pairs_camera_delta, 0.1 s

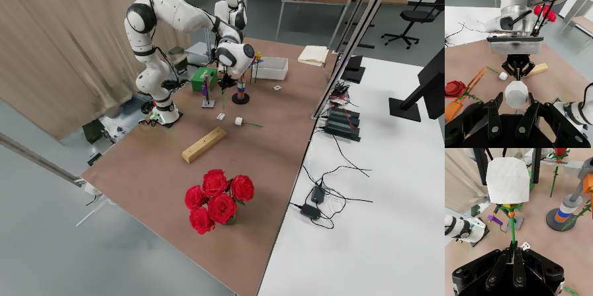R 5 -399 1084, -34 16 93, 93 -9 36, 6. L 1 -530 1061, 2 98 22, -93 10 -36, 65. Camera 882, -5 -60 -80

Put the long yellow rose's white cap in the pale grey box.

R: position x=+0 y=+0 z=+0 grip=-6 | L: position x=+2 y=-2 z=-6 rotation rx=-0.2 ry=+0.3 rz=+0.0 grip=+1
